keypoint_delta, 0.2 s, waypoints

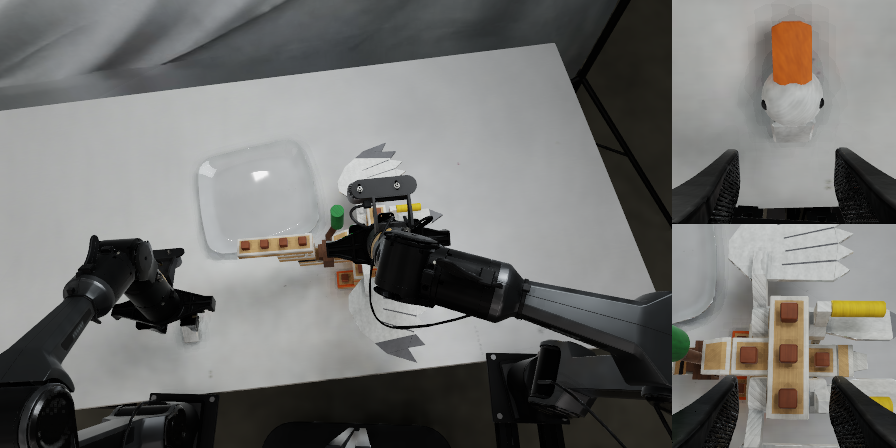R 34 621 249, -6 87 50, 100 2 9, 49. L -320 776 150, 1 98 -21, 100 0 7, 49. Camera 840, -5 92 40, 100 6 0

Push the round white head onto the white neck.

R501513509514501502491500498 L505513493486502505507500503
